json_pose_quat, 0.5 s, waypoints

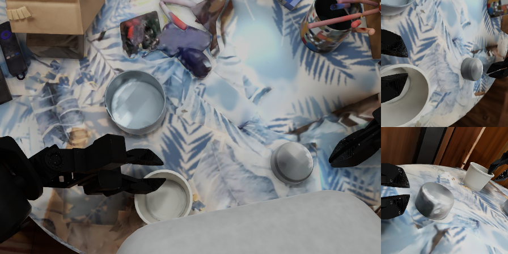R 294 -262 56, -54 71 -45, 64 0 -77, 11. L 238 108 87, 11 -70 -70, -97 -24 9, 27. Camera 156 38 894, 22 2 -98, 8 -100 0
{"right": {"position": [0.294, -0.262, 0.056], "rotation": [0.521, -0.706, -0.479, 0.031], "gripper": 0.011}, "left": {"position": [0.238, 0.108, 0.087], "rotation": [0.270, 0.736, -0.556, 0.277], "gripper": 0.027}}

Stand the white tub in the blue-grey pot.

{"right": {"gripper": 0.010}, "left": {"position": [0.239, 0.105, 0.079], "rotation": [0.271, 0.737, -0.555, 0.275], "gripper": 0.014}}
